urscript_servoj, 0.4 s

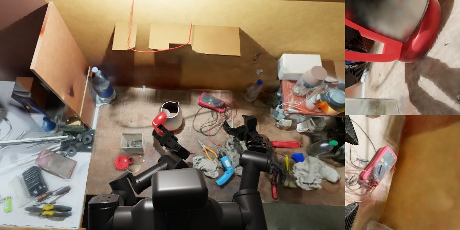R joints 7 -7 -19 -116 10 46 41, 486 -333 182, 79 22 -57, 26 -96 -1, 95. L joints -22 5 -66 -71 -125 31 -87, 462 84 101, 65 50 -57, -70 68 -21, 17. Camera 39 19 1462, 34 -2 -94, -4 -100 1
servoj([0.1247, -0.1254, -0.3240, -2.0324, 0.1832, 0.8067, 0.7154]) # right
rq_move(0) # right
servoj([-0.3850, 0.0932, -1.1560, -1.2355, -2.1759, 0.5494, -1.5109]) # left
rq_move(208) # left

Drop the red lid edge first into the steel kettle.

servoj([-0.3779, 0.0943, -1.1664, -1.2518, -2.1911, 0.5477, -1.5350]) # left
rq_move(164) # left
